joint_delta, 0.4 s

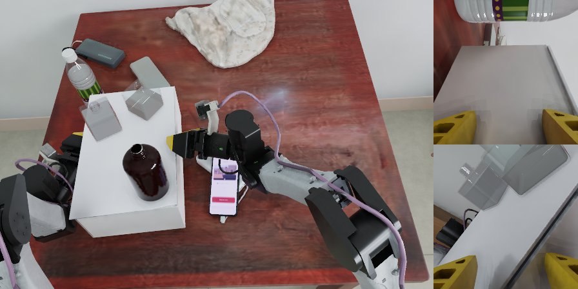R joints 37 132 87 36 -38 43, 432 139 163, 26 96 -12, 61 -26 -75, 55. L joints 21 121 39 76 34 -88, 462 382 99, 97 -24 -9, 9 0 100, 53. Camera 4 -14 847, 51 7 -86, 3 -100 -6

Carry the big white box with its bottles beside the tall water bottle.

R523532488629498491499 L487565486552564500503
